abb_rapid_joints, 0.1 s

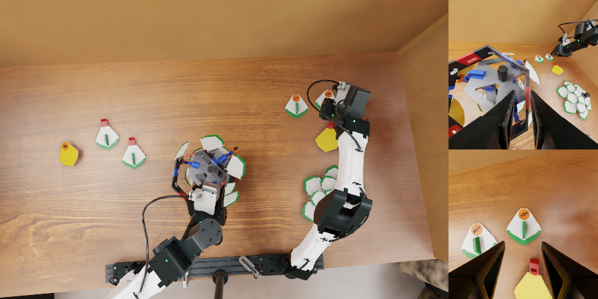R joints -19 134 111 -39 -2 -5, 537 -428 75, 48 -12 -87, -23 -97 0, 56. L joints -55 71 61 -25 -22 -32, 271 -19 258, 75 -38 -54, -30 -92 23, 23. Camera 271 -28 1115, 12 -2 -99, -4 -100 1
T_ROB_R: MoveAbsJ [-18.5,133.7,110.9,-38.8,-2.1,-5.5], vmax, fine, tool0;
T_ROB_R: g_MoveTo 55.9;
T_ROB_L: MoveAbsJ [-55.1,71.3,60.6,-25.0,-21.7,-32.0], vmax, fine, tool0;
T_ROB_L: g_MoveTo 23.2;

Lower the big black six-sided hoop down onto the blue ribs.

T_ROB_R: g_MoveTo 56.2;
T_ROB_L: MoveAbsJ [-54.7,72.5,60.4,-23.9,-20.0,-31.5], vmax, fine, tool0;
T_ROB_L: g_MoveTo 21.9;
